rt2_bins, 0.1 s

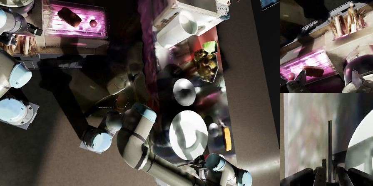R 50 -746 448, 0 1 -100, 90 44 0, 13. L 369 320 419, 49 1 -87, -2 100 0, 88. Camera 0 8 1276, 33 -32 -89, 32 -85 42

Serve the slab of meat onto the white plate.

0 128 128 130 128 128 128 219 128 128 128 128 128 128 0
